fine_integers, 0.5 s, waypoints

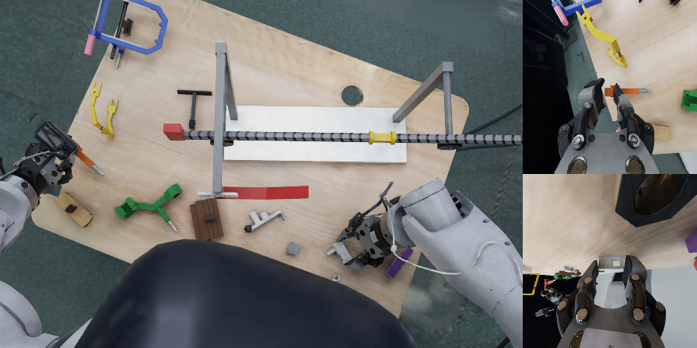R 270 -151 19, -38 34 -86, -64 -76 -2, 45. L 251 445 92, 75 0 -67, -31 -88 -35, 14. Camera 193 9 1092, 15 6 -99, 37 -93 0
26987,-15074,1942,-26823,9724,7268,4479,25144,44464,9219,-26231,6516,-11759,1449

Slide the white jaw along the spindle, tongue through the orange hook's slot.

26998,-15195,2891,-26828,9707,7268,0,25135,44467,9195,-26232,6517,-11749,0
